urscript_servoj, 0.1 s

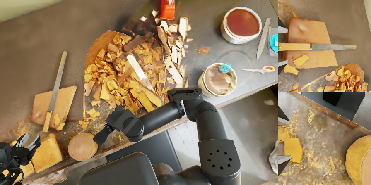R joints -41 -23 92 -120 38 68 80, 237 26 58, -8 14 -99, 88 47 -1, 56. L joints 34 23 35 -136 -1 51 -59, 314 392 157, 62 -34 -71, -48 -88 0, 49. Camera 206 -83 1017, 15 -6 -99, -36 -93 0
servoj([-0.7210, -0.4062, 1.5984, -2.1023, 0.6565, 1.1828, 1.4032]) # right
rq_move(121) # right
servoj([0.5978, 0.4057, 0.6114, -2.3690, -0.0229, 0.8959, -1.0293]) # left
rq_move(137) # left

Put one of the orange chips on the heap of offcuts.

servoj([-0.8238, -0.4522, 1.7118, -2.1494, 0.7275, 1.1933, 1.4707]) # right
rq_move(136) # right
rq_move(135) # left
